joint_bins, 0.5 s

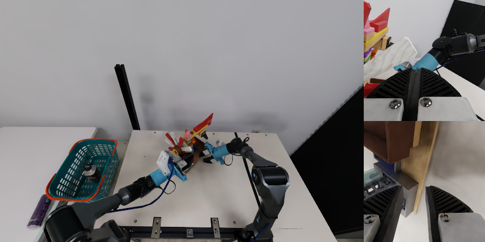R joints 2 110 -71 50 53 1, 389 -113 53, 16 62 -77, -41 -67 -62, 29. L joints -41 76 -31 21 -42 -34, 277 -23 250, 59 -81 1, -77 -56 31, 0. Camera -87 36 853, 70 -2 -71, 1 -100 3

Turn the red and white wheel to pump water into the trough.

128 128 128 128 128 128 78 128 128 128 128 128 128 0
